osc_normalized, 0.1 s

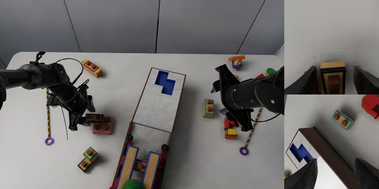R 285 -205 197, 48 9 -87, -80 -37 -48, 50. L 322 195 32, 0 -26 -97, 100 -4 1, 49. Camera -35 5 665, 58 1 -81, 1 -100 0

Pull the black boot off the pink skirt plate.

[0.000, 0.000, 0.000, 0.000, 0.000, 0.000, -0.06, -0.001, -0.001, 0.002, 0.000, 0.000, 0.000, -0.06]
